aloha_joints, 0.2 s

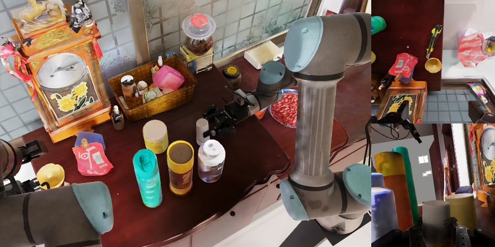R joints 69 -56 118 -62 -24 8, 429 -110 88, -4 100 0, 99 4 -14, 42. L joints 72 -125 112 -104 -82 -16, 381 402 427, 47 0 -88, 1 100 0, 87. Camera -98 252 1118, 47 -27 -84, -49 -87 0
[1.253, -2.186, 1.953, -1.808, -1.430, -0.274, 1.00, 1.196, -0.979, 2.063, -1.082, -0.411, 0.140, 0.48]

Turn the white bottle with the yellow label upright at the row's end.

[1.253, -2.186, 1.953, -1.808, -1.430, -0.274, 1.00, 1.081, -1.073, 2.085, -1.012, -0.525, 0.437, 0.03]
